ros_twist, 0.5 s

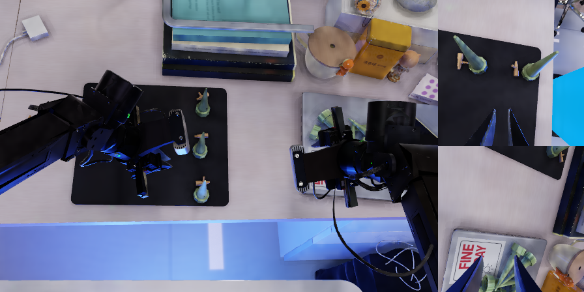R 291 -263 121, 39 26 -88, 87 21 45, 32. L 285 14 78, 2 -61 -79, -98 -15 10, 13. Camera 1 4 849, 38 -11 -92, -1 -99 11

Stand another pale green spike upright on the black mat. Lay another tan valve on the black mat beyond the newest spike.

right_twist: {linear: {x: 0.024, y: -0.077, z: -0.010}, angular: {x: -0.28, y: -0.03, z: 0.42}}
right_gripper: {position: 0.031}
left_twist: {linear: {x: 0.020, y: 0.129, z: 0.027}, angular: {x: 0.45, y: 0.16, z: 0.54}}
left_gripper: {position: 0.013}
